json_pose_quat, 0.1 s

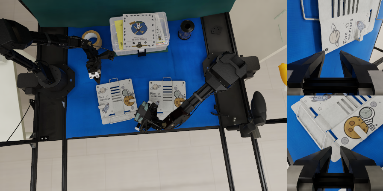R -223 31 77, 38 64 -67, 86 -51 0, 13. L -24 225 63, -62 -8 -78, -77 -11 63, 25. Camera -318 -2 941, 21 -1 -98, -8 -100 0
{"right": {"position": [-0.223, 0.031, 0.077], "rotation": [0.202, -0.793, -0.454, -0.353], "gripper": 0.013}, "left": {"position": [-0.024, 0.225, 0.063], "rotation": [0.249, 0.709, -0.621, -0.222], "gripper": 0.025}}

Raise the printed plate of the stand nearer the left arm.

{"right": {"position": [-0.223, 0.034, 0.047], "gripper": 0.012}, "left": {"position": [-0.027, 0.225, 0.046], "rotation": [0.248, 0.712, -0.619, -0.219], "gripper": 0.024}}
